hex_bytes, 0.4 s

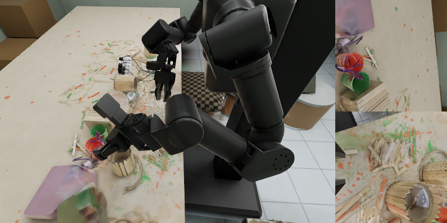R -24 563 621, -13 87 -47, -87 13 47, 29. L -198 481 339, -74 59 32, 38 -2 93, 107. Camera 703, 0 72 69, 100 0 0

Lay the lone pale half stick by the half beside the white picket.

8886A8A1C7683B5692BC5800800800800800800000
